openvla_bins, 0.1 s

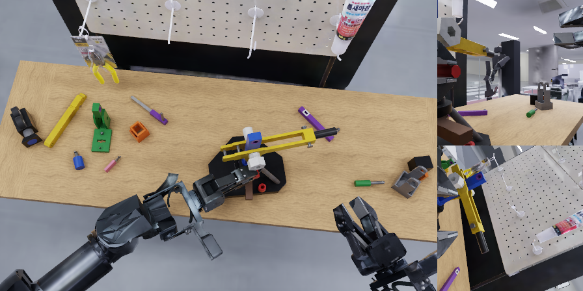R 251 121 846, -46 -82 34, 80 -22 56, 42. L 65 60 954, 88 -43 17, -1 36 93, 15. Camera 1164, 0 -36 -93

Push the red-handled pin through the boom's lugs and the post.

128 128 128 128 128 128 102 128 128 128 128 128 128 0
